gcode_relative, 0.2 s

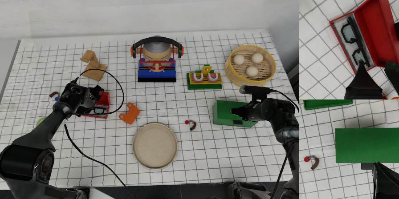R 275 -347 139, 31 -4 -95, -14 -99 0, 0. L 369 259 91, 27 8 -96, 78 -60 17, 39. Camera 4 3 857, 44 1 -90, -3 -100 -3

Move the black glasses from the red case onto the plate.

T2 G91 G1 X1.0 Y-2.1 Z-1.6 A-1.8 B3.7 C6.5 S39.0
